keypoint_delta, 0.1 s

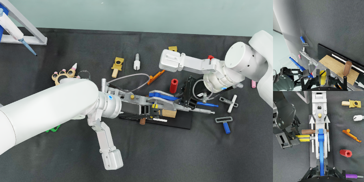R 117 840 396, -48 87 8, 18 1 98, 9. L 42 845 349, 71 69 13, -71 69 15, 14. Camera 955, 0 89 45, 100 0 0

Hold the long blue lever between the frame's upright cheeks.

R500500500501500509498500491 L501500505510490497490510502
